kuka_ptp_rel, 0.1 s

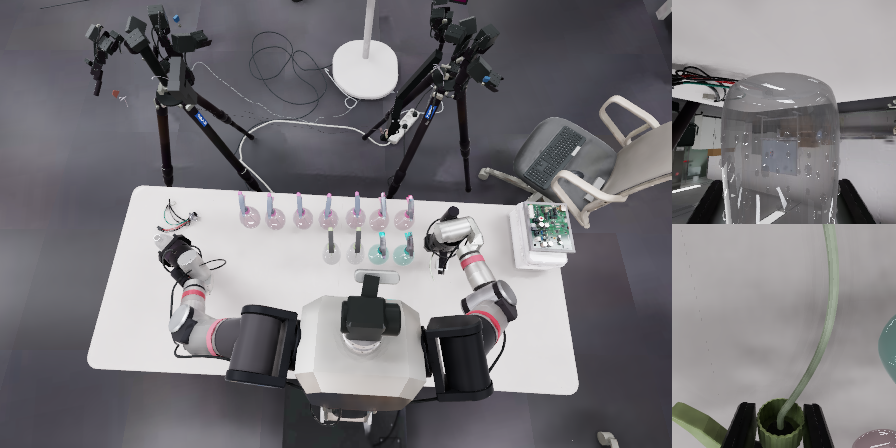R joints -40 -43 25 -69 -46 75 108, 372 -318 67, 2 0 -100, 4 100 0, 28. L joints -13 49 -9 -57 157 -32 -14, 314 690 125, 46 71 -53, -85 53 -1, 66. Camera -6 52 1386, 32 2 -95, 5 -100 0

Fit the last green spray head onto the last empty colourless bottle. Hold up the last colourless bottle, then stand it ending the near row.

R: PTP_REL {A1 0.16, A2 -0.58, A3 -0.26, A4 -1.44, A5 -0.24, A6 0.95, A7 0.56}
R: GRIP(0.0)
L: PTP_REL {A1 1.06, A2 1.03, A3 0.06, A4 -2.25, A5 1.64, A6 -1.13, A7 0.76}
L: GRIP(25.4)
